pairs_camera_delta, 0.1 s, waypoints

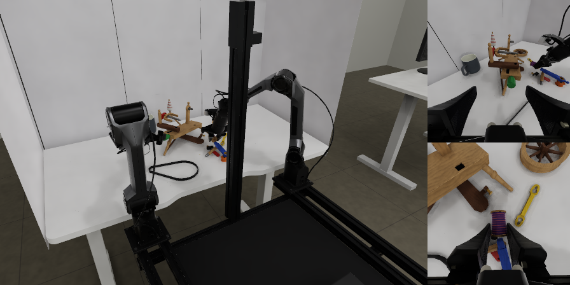R 1 -20 1339, -21 55 81, 95 -8 30, 29. L -250 -33 1186, 28 -8 96, 95 17 -26, 100. Camera 705, 0 -87 -50

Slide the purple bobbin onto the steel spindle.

R: position x=-21 y=-34 z=-33 rotation rx=-8.0 ry=-11.7 rz=+1.9 grip=-11 | L: position x=+0 y=+0 z=-1 rotation rx=-0.3 ry=+0.4 rz=+0.2
